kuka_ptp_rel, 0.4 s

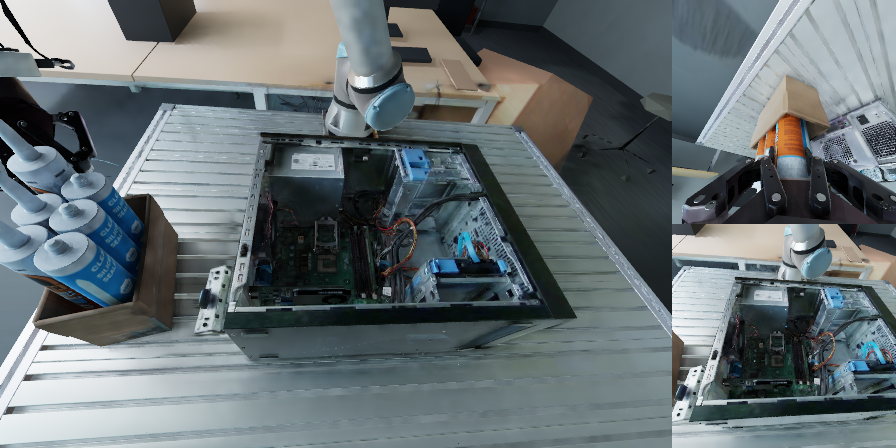R joints 18 -62 83 -85 -48 -125, 471 -445 187, 54 51 -67, -69 72 0, 48. Camera 737 -123 486, -60 11 -80, 5 99 10

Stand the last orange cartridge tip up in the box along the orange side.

PTP_REL {A1 -0.02, A2 0.47, A3 0.80, A4 -1.24, A5 -0.01, A6 -0.04}
GRIP(36.5)
